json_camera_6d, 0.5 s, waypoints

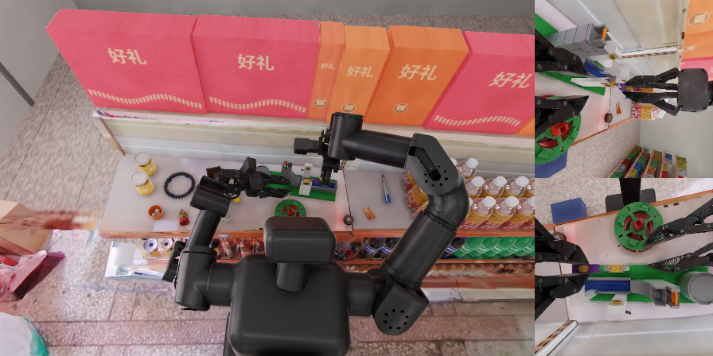R 206 10 1127, -1 53 85, 16 -84 53, 15. L 77 35 1154, 93 11 35, 10 85 -52, 32. Camera 1088, 1 -53 -85
{"right": {"position": [0.206, 0.010, 1.127], "rotation": [-0.987, -0.139, 0.078, 0.159, -0.836, 0.525], "gripper": 0.015}, "left": {"position": [0.077, 0.035, 1.154], "rotation": [0.351, -0.522, -0.777, 0.099, 0.846, -0.524], "gripper": 0.032}}

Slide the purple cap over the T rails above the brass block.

{"right": {"position": [0.200, 0.011, 1.129], "rotation": [-0.987, -0.140, 0.076, 0.158, -0.836, 0.525], "gripper": 0.000}, "left": {"position": [0.077, 0.035, 1.154], "rotation": [0.350, -0.521, -0.778, 0.098, 0.847, -0.523], "gripper": 0.031}}
